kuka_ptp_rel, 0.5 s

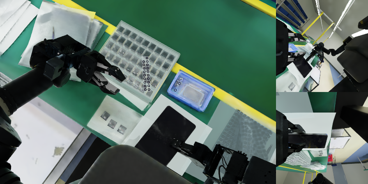R joints 2 -30 23 -91 82 -69 21, 234 -66 39, -7 72 -69, 7 69 72, 40. L joints 4 36 -19 -70 35 -76 -87, 272 194 226, -4 -100 0, -71 3 -70, 40. Camera 148 44 899, 20 13 -97, 54 -84 0

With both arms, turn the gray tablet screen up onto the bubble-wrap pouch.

R: PTP_REL {A1 0.21, A2 -3.09, A3 0.13, A4 -0.21, A5 0.14, A6 0.18, A7 -3.18}
R: GRIP(40.3)
